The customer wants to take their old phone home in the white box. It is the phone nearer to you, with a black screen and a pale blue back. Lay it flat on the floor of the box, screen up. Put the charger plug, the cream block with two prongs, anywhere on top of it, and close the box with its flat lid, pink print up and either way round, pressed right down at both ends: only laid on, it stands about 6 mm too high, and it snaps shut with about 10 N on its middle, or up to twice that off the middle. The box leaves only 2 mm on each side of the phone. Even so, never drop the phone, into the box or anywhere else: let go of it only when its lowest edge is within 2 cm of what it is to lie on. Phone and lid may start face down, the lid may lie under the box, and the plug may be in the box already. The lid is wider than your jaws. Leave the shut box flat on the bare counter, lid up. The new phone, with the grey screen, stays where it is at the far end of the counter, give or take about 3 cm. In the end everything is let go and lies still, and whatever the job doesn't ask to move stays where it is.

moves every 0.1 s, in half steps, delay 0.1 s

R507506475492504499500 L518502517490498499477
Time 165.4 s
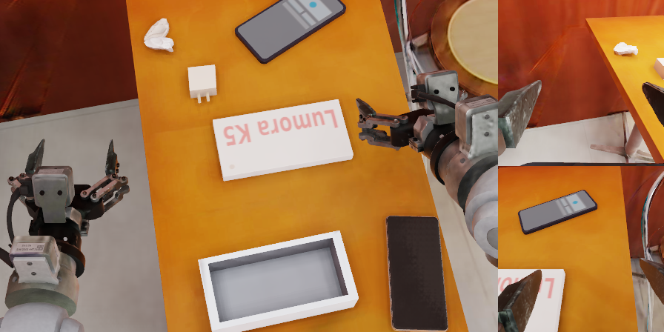C565 R544710374473556578595501532089e636677258 L441712356498528596600503501089e444704197

R511510449482508498500 L538504532480498497477
R511510432478510497500e514482503 L554490546480500497483
R511508430480512497500e518474510 L551490547480498497494e416488602
R513508432480510495500 L550492547478498497500e326442624
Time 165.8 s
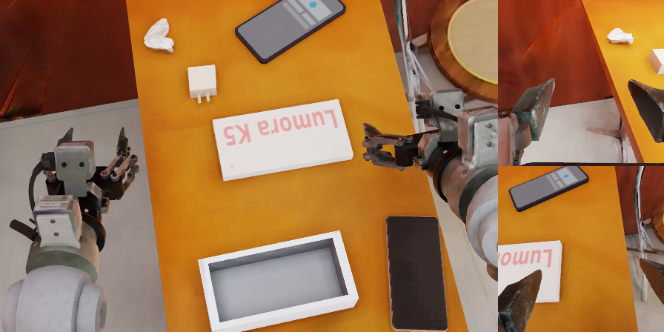C565 R547713363480567572597504524089e636676258 L449713362497542591600500503067e442705208

R511508432480510497500 L544502545473500504500e328420644
R511508432480512497500e509482516 L551502547473500504500e385420655
R510510429478512497500e512472525 L549498549477500505500
R514508435481512493500 L547498548478500503500
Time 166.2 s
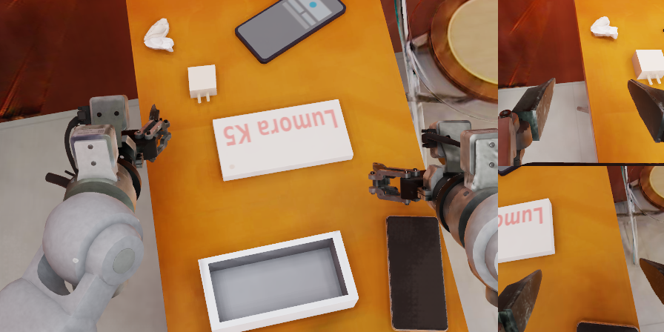C565 R550716349488578561599504514089e638674259 L458714370496558581600499506066e416693234

R513506437481514493500 L547500548477498500500e487436631
R509510431480512497500e504482527 L544496549477498500500e500436623
R504504444484510499500e525434551 L543496548478498501500
R514502460489508494500 L538498545480496502500
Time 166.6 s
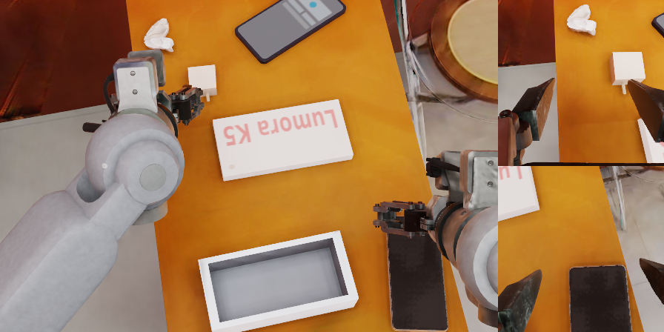C565 R553719334496587549600503503089e639670264 L468715378496572569600498507066e415681259

R513500475494506494500 L532500536481496500500e522446584
R508502475493504496500e512436544 L523500531485498501500e515448567
R506498489 L505496521492498504500
R502496501 L508500513493498502500
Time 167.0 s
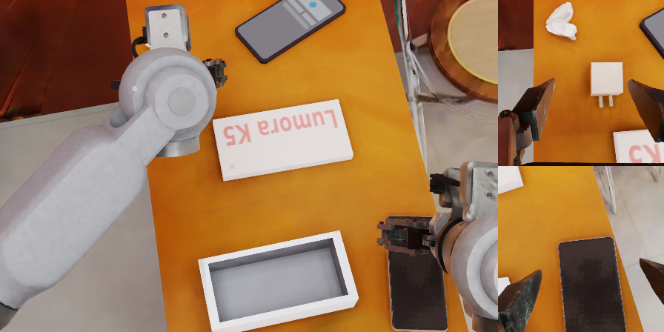C565 R555720328500590543600500499089e643658273 L475715385495580560600499509066e419672274

L513504513492498499500e503462533
Re504476514 L516500516494500500500e498450537
Re505470516 L505496516495500502500
R503496503 L507500511494498500500
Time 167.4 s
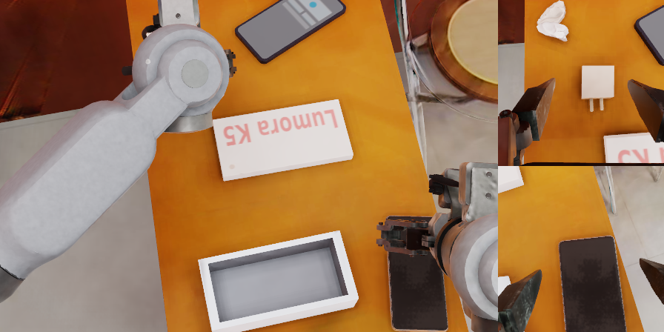C565 R555720328501590543600500499089e643654275 L477715388495583555599499510066e421665281

L511502510494498500500e504462527
L511500512e498452529
Re503480510 L502496513497500503500
Re503480510 L501500504
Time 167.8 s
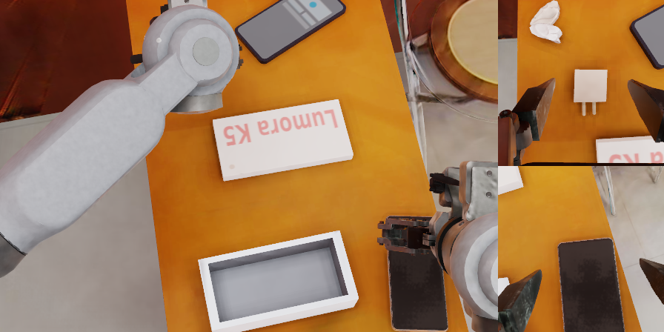C565 R555720328500590543600500499089e643652276 L479716389495585552599500511066e422659285

R504498501 Le498488506
Le495490502
hold
hold
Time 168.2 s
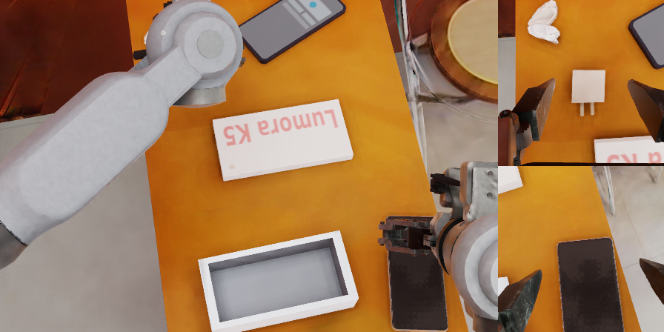C565 R555720328501590543600500499089e644650277 L480716390494586551599500511066e422658286

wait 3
R498520499500500500494 L499522502
R494540498500500500494 L501542503
R497536490498502499495 L501536498e494482504
R498534489 L506532496e491472508
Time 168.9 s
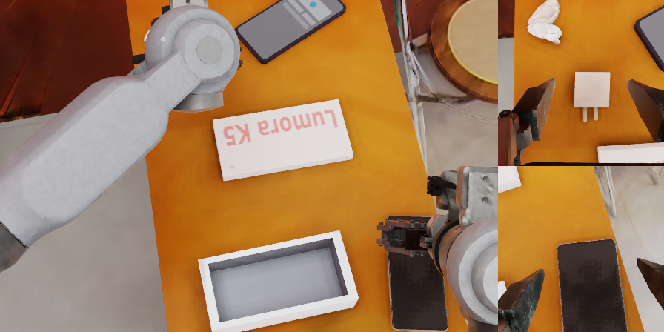C565 R555723329501590544600500499084e643651277 L480720390495586551599499511066e422658286

R498534495e496500507 L496522505
R498538493e497496509 L494530500
R501522498 L498522499
R500516500 L501520496e496476507
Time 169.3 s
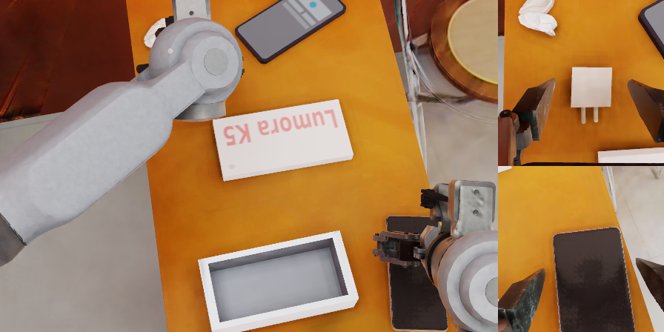C565 R554729327501590544600500498083e643652278 L480725390494586552599500511066e421655287

R497516501 L503518499e494470511
R498518499 L496514501
R499520496 L496514501
R499518496e497496508 L500516500
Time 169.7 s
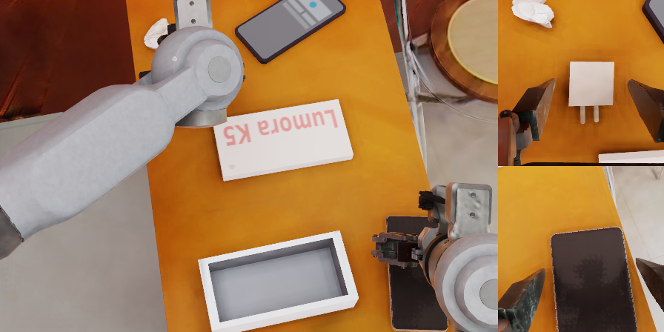C565 R554732328501590544600500498083e642652278 L480728390494586552599500511066e421652288

R499518496e497494509 L501518498e499486504
R501510503 L503516497e498480506
R501504503501500498460 L500504500501502503460
R499502502500500500460 L502498501502502501460
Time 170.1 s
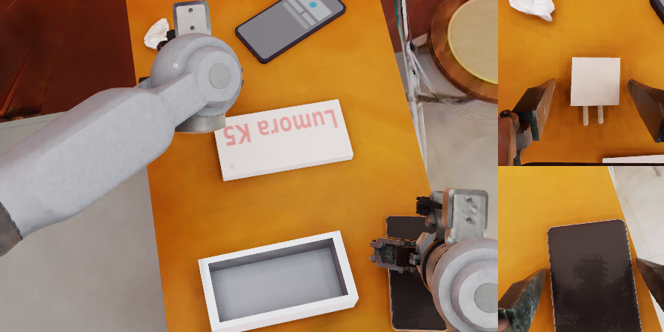C565 R555735327501590544600499498075e642652279 L479731390494586551599500511057e421650289

R497500501500500500460 L504498499500502500460
R499502502500500500460 L502500501500502500460
R500502500500500500460 L502500501500500500460
R500502500500500500460 L500500500500500500460
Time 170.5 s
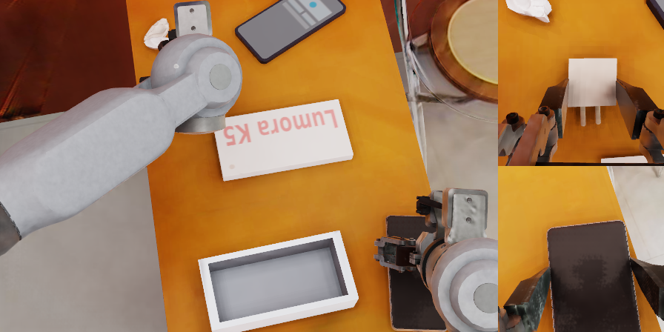C565 R554734328501590544600500498073e642652279 L480731390495585552599500510040e421650289

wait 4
R500476500 L500478500
R500450500 L500456500
R496428505 L499426489502506501490
R497420509502498501490 L500412477500514500490
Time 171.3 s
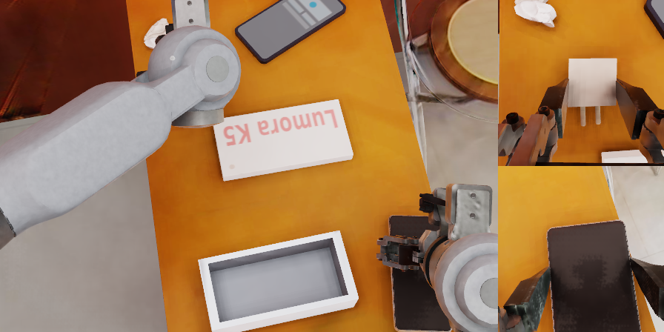C565 R555728326502591542600499498073e643650279 L479724389495586551600500509040e418646288

R493438508500486500490 L497436454500514500490e450452479
R492456510499476497490 L495460441503510499490e448460472
R497472503495476496490e509460503 L494484430499510502490
R486474504497478497490e502468511 L496486431499510502490
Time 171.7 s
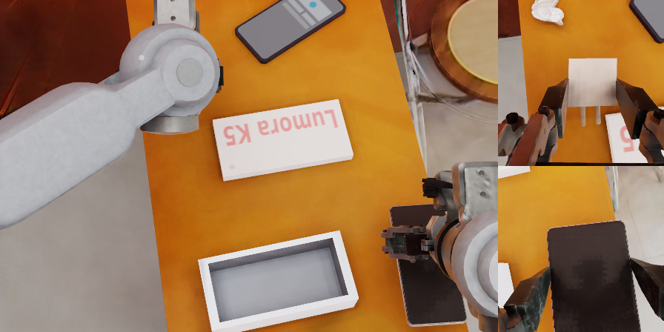C565 R553720326498592540600498509073e644645280 L477715380499586551600500502040e410640284

R479474499497476497490 L497484429502510501490
R472478495497476497490 L494486430500510500490
R473482497496478499490 L494486430500510500490e461472461
R473486497496476499490 L495486428500510500490e459468459
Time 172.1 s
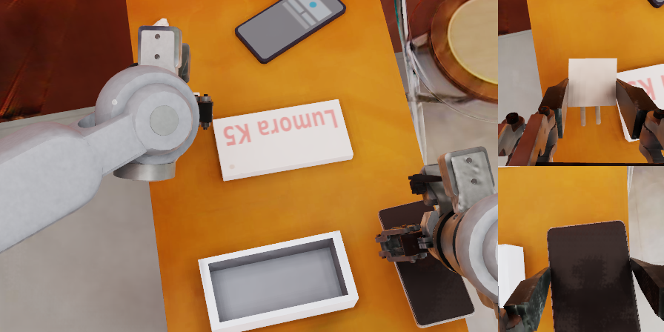C565 R549716325493594535596496528073e644641282 L475712365502586551600500496040e400637275

R478488501498478499490e496474518 L494486430500512500490
R475490498498476499490e495470520 L497486429500512500490
R478490497497474497490 L493486428502510501490
R478492497496476499490 L495486435502510501490
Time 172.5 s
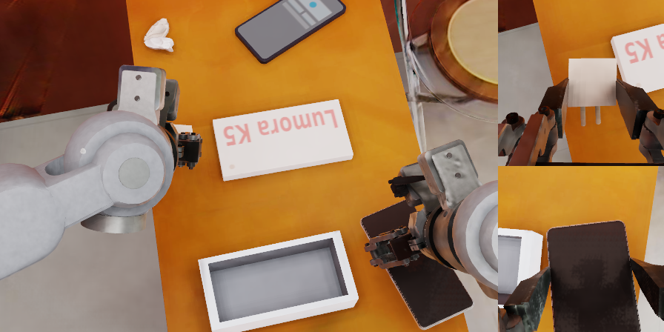C565 R545715324489594531590496543073e643638285 L473710353506586551599500489040e394633267

R464492494496470501490 L496488439500508500490e473476461
R456492491496464499490e480448540 L496488444500508500490e477472462
R446490490498462499490e468396561 L499492466
R450490491499462497490 L502498488
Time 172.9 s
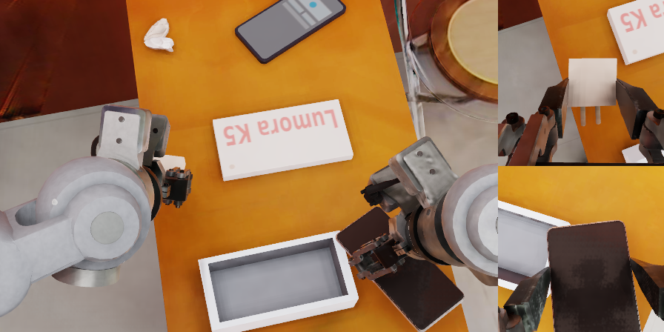C565 R535715320481596522576500565073e638629292 L472707341508586551599500484040e388630259

R446490492501462498490
R442492491503460499490
R439496486502460501490e432410549 Le501478504
R441498486500460500490e431422542 Le501474504
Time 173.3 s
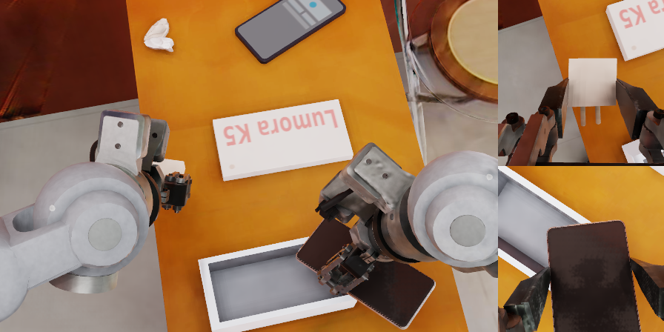C565 R524714316475595516558502582073e629613302 L472707340508586551599500484040e388629258

R447500488502462501490
R448502491503462503490
R450506485501462504490e449466525
R451506488501462504490e448466522 L504500499
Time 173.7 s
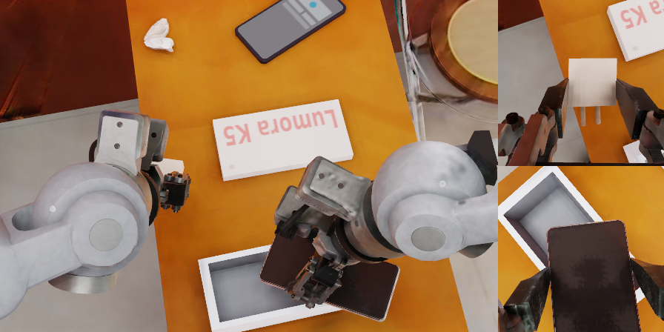C565 R512714313469595508532503595073e618603309 L471707341508586551599500484040e388626259

R457508489502462505490 Le501482503
R460510493504466508490 Le501480503
R475508493501480504490e463470510
R482510492499482504490e457460508
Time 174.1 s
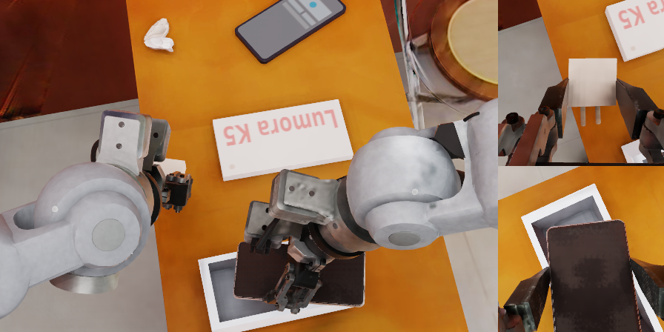C565 R503716311463593500507503600073e610599313 L472707341508586551599500484040e388624260

R482508496503476503490
R483508500505478504490
R486504497503488503490e465468503
R489506496501490503490e461464502 Le501482503
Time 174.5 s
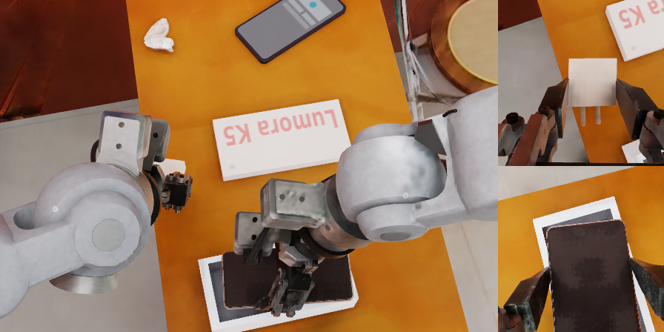C565 R500718309460592496493502600073e603595315 L472707341508586551599500484040e389624260

R492506499501486503490 Le501480503
R491506501503486503490
R489508501503488503490
R487508494501488504490e475490504
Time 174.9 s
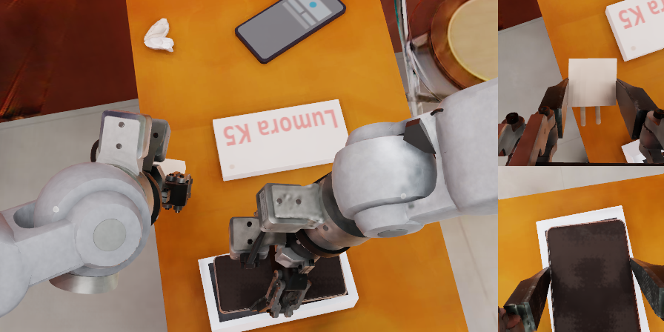C565 R497719309458590493483500598073e598591315 L472707341508586551599500484040e389621260

R491506495499492502490e478488503
hold
R499498504
hold
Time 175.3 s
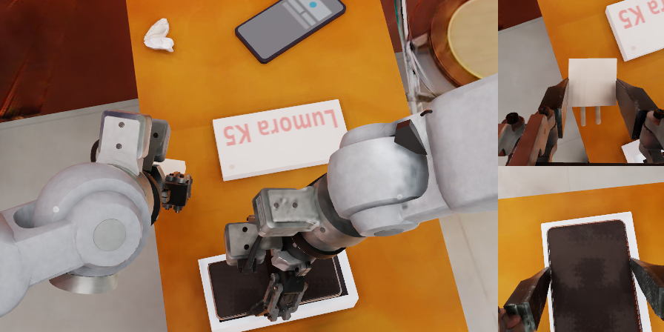C565 R496720308458590491479500598073e596590316 L472707341508586551599500484040e389621260

hold
R497498501
R497498501
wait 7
R501500503500498506490
R501500503499498510490
R506506502495500513490
R505510498495500515490
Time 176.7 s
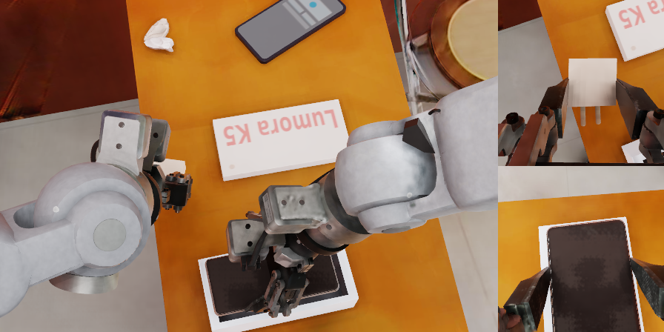C565 R496719309453588490477498597073e598591315 L472707341508586551599500484040e389621260

R510512497493502514490
R511512498492502516490
R513512498493502519490
R517514500494502517490
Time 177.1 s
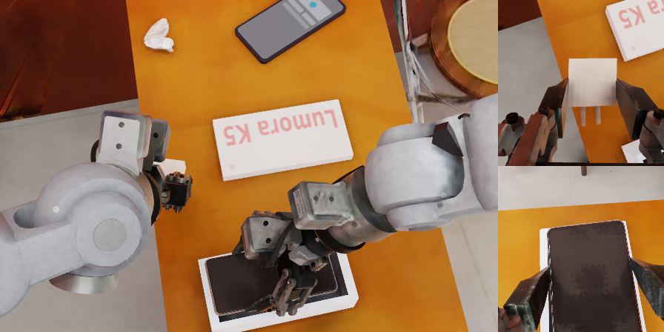C565 R496720309441579487477498597074e606597314 L472707341508586551599500484040e389621260

R517514500493504514490
R517512500493504514490
R516510497494502513490
R515510499494502511490
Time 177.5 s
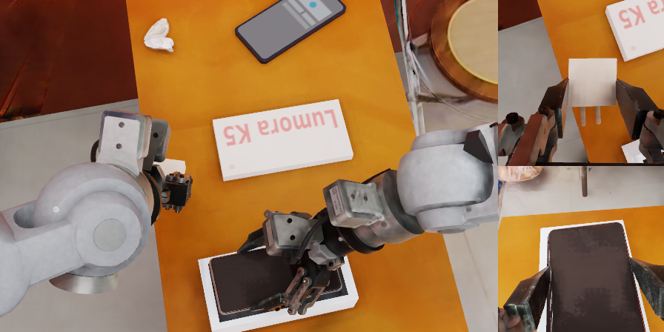C565 R498720309432572486478498597074e612601312 L472707341508586551599500484040e389621260

R511510498496502505490
R509510499
R506508496
R506506496
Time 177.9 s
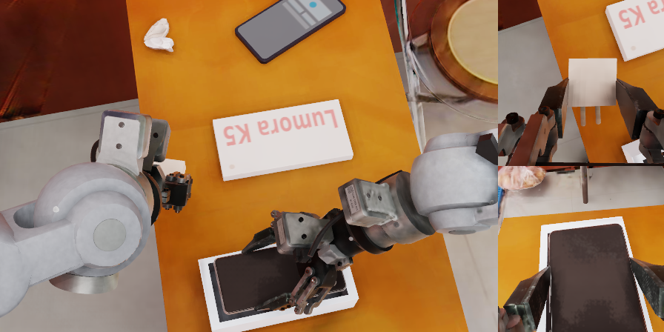C565 R498721310430570485478499598074e614603312 L472707341508586551599500484040e389621260

R506506496
R506506496
R505506498
R505506498
R503506497
R503506497
R503504497
R503504497
R503504497
R503504497
R503504497
R503504497
R503504497
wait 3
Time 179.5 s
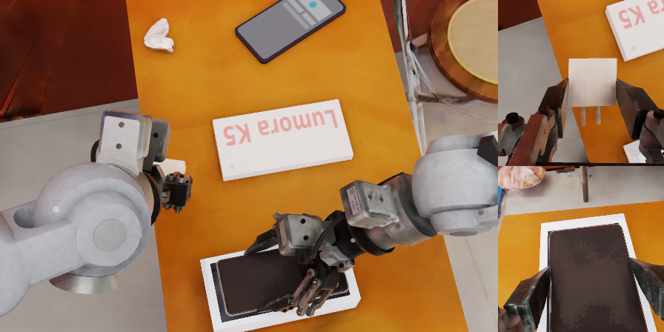C565 R499722309430570485479500598073e615604311 L472707341508586551599500484040e389621260

hold
R498496499
R496492499
R491492495
R487490495
R488490498
R489492501
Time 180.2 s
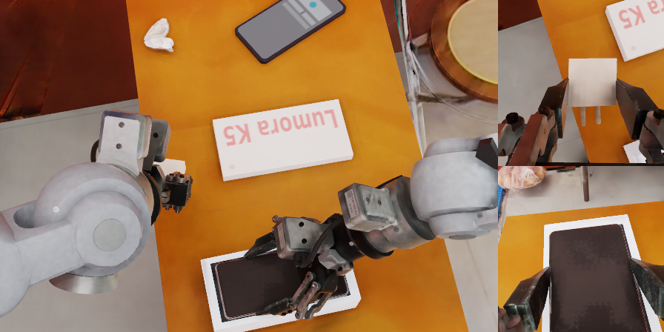C565 R498721308430570485479500598073e614603312 L472707341508586551599500484040e389621260

R493494502
R493494502
R495494502
R495494502
R495494502
R495494502
R495494502
R495494502
R496496501
hold
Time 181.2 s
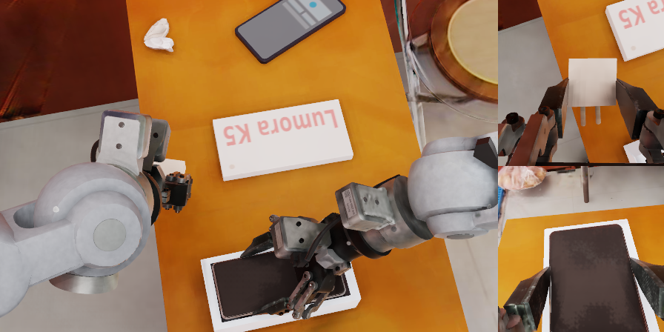C565 R498721308430570485479500598073e614604312 L472707341508586551599500484040e389621260

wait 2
R500500500498500506490
R500502500497500509490
R506508502497500514490
R508510501496500518490
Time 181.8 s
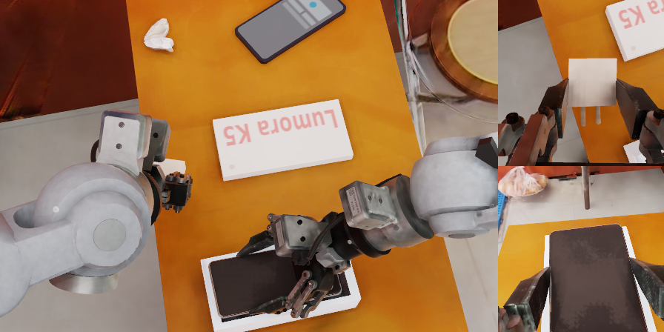C565 R497720308426566484478499598073e615605311 L472707341508586551599500484040e389621260

R512514502494502517490
R514514503493502519490
R515512501493502519490
R516512503494502517490
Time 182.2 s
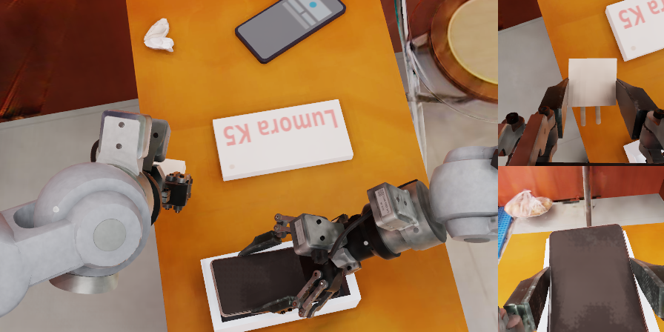C565 R498720309417552482478499598073e619612310 L472707341508586551599500484040e389621260

R515510501495500513490
R512508502496500511490
R506506500497502508490
R506506500e511514493
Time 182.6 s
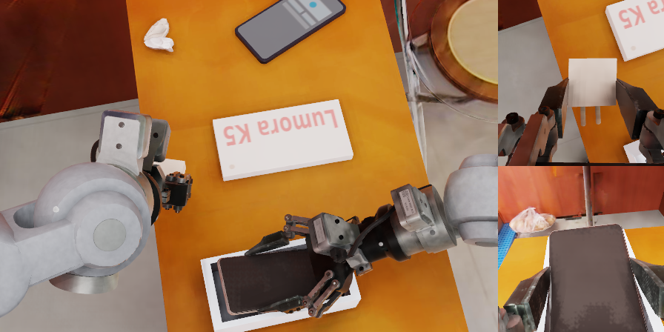C565 R499721309413545481478500598073e621617309 L472707341508586551599500484040e389621260

R503502499
hold
R503504497
R503504497
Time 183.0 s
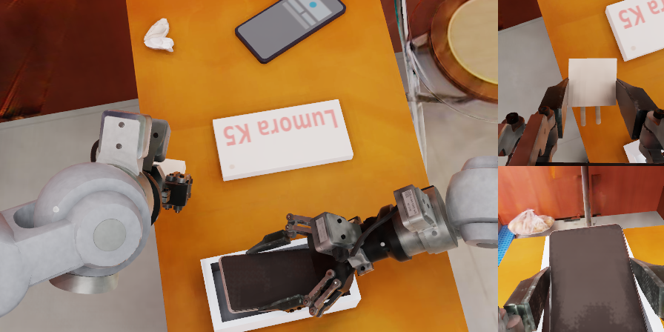C565 R499721309412544481479500598073e622618309 L472707341508586551599500484040e389621260

R503504497
R503504497
R503504497
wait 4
R500500500500500500514
R500500500500500500508
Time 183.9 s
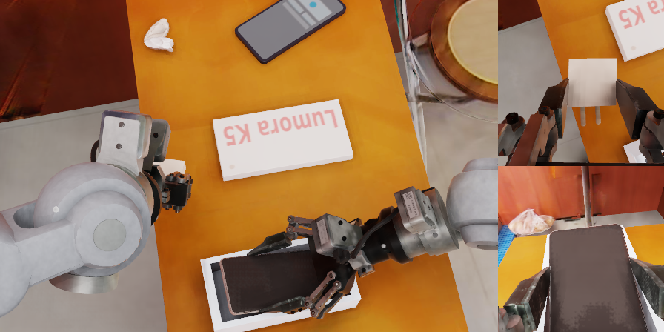C565 R500721309412544481479500598074e622618309 L472707341508586551599500484040e389621260

R500500500500500500506
hold
hold
hold
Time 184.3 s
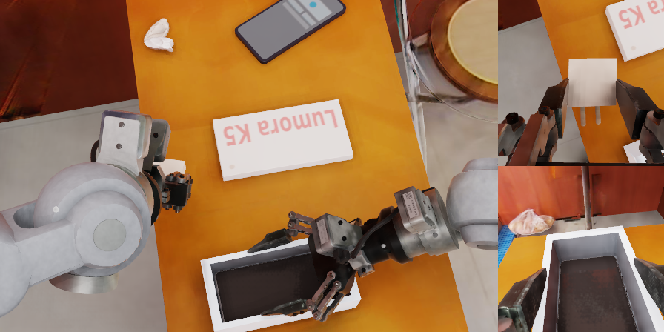C565 R500721309412544481479500598081e623617308 L472707341508586551599500484040e389621260

hold
R500476500
R500450500
R514450528502500494463
R530466553504500489463
R530478559505502491472
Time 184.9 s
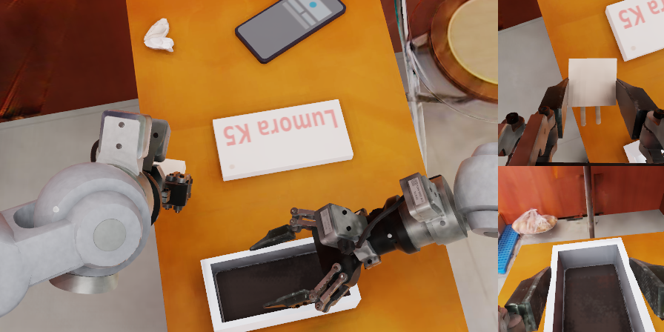C565 R503714312415548480478501597054e626613305 L472707341508586551599500484040e389621261

R531490564504502493490e513490486 L512502489
R537502565503502491500e510498491 L524504481e508494513
R537504576503504491500 L533508473e511496518
R524502548502502494500 L519504483
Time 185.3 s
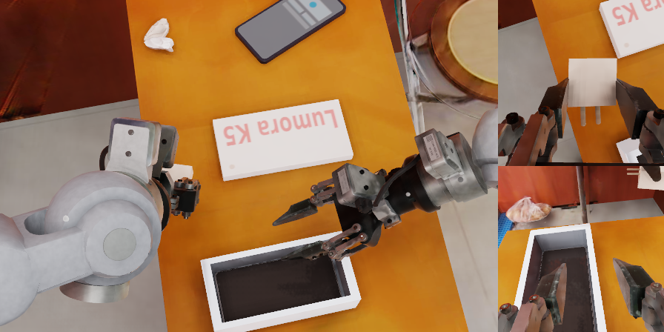C565 R509713322417553481478501598045e628610304 L475708338508585551599500484040e390621262

R525502551504502495500 L527506476
R530502555503500492500 L542510464
R537504572503502491500 L559516451
R523502550502502494500 L537512466
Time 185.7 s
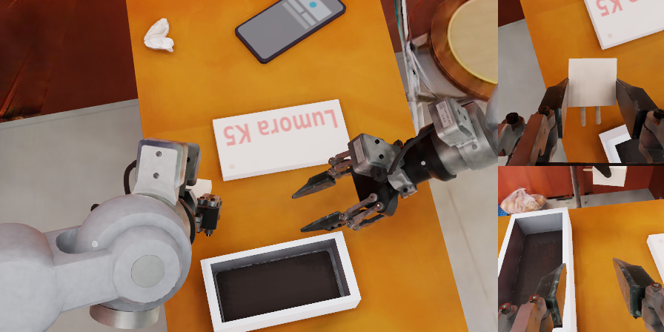C565 R516715333420558482479501598045e627610304 L484709332508585552599500485040e394622268

R524502548504502495500e499504502 L537512466
R530504555503500492500e497506503 L543512462
R538506568503502491500 L560514449
R524506546502502494500 L537510466
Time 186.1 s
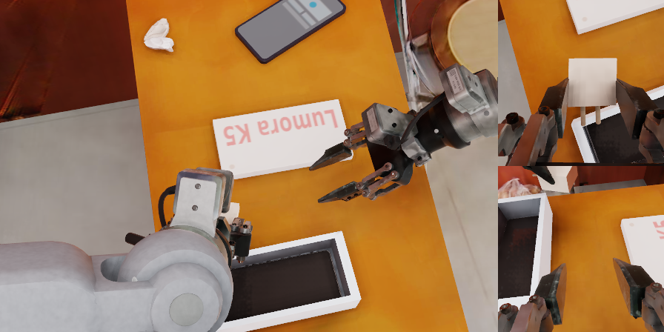C565 R522715344423562484479500598045e626610305 L492711325508585552599500485040e399625275

R522504546502502494500 L536510468
R530508553500500494500 L542512464
R538506568503502492500 L557514452e559500556
R524506546502502494500 L534510469e543480540
